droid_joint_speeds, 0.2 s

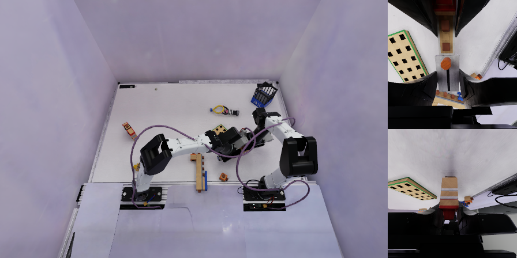R joints 4 89 57 -62 -14 73, 222 -218 73, -9 23 -97, -93 -36 0, 31. L joints -66 115 88 -31 1 1, 188 -131 72, 19 -49 -85, -92 -38 1, 50. Camera -178 27 953, 51 1 -86, 0 -100 -2

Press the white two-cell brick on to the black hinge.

[0.11, 0.22, 0.23, -0.21, 0.13, 0.11, 1.00, 0.00, -0.01, -0.01, 0.04, -0.02, 0.00, 0.90]
